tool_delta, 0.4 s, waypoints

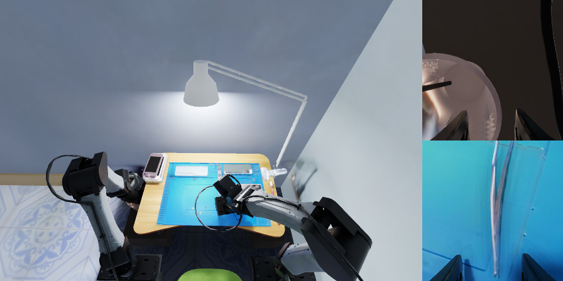R 42 769 298, -25 92 29, 95 17 26, 45. L -379 939 406, 6 96 27, 98 -1 -20, 37. Camera 795, -1 76 65, 100 1 0

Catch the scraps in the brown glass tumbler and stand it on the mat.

R497502512500501501499 L498503528500503499499
